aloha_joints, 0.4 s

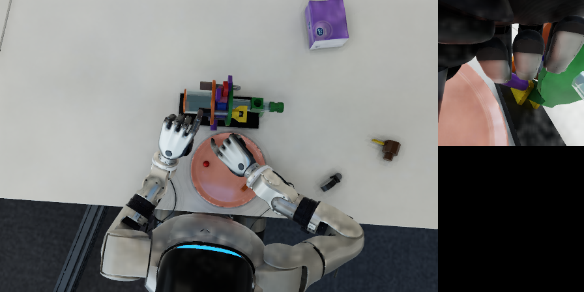R joints -23 -53 75 -23 -87 18 9, 238 -35 34, 48 -10 -87, -39 -92 -11, 84, tips -25 -41 123, -24 -153 117, -1 -82 78, 13 -84 74, 29 -88 66. L joints 8 19 -26 -2 74 8 53, 289 56 130, 75 -63 -21, 23 -5 97, 31, tips 20 68 134, 18 112 133, 20 80 83, 32 82 74, 44 86 63. Camera 132 -11 899, 12 2 -99, 13 -99 0
[0.142, 0.334, -0.460, -0.027, 1.287, 0.142, 0.930, 0.36, 0.020, 0.068, 0.134, 0.018, 0.112, 0.133, 0.020, 0.080, 0.083, 0.032, 0.082, 0.074, 0.044, 0.086, 0.063, -0.403, -0.931, 1.309, -0.399, -1.519, 0.316, 0.151, 0.98, -0.025, -0.041, 0.123, -0.024, -0.153, 0.117, -0.001, -0.082, 0.078, 0.013, -0.084, 0.074, 0.029, -0.088, 0.066]

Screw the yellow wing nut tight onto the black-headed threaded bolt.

[0.092, 0.297, -0.472, 0.032, 1.303, 0.161, 0.926, 0.33, 0.020, 0.068, 0.134, 0.018, 0.112, 0.133, 0.020, 0.080, 0.082, 0.032, 0.082, 0.074, 0.044, 0.086, 0.063, -0.403, -0.931, 1.309, -0.399, -1.519, 0.316, 0.151, 1.00, -0.025, -0.041, 0.123, -0.024, -0.152, 0.118, -0.001, -0.082, 0.078, 0.013, -0.084, 0.073, 0.029, -0.088, 0.066]
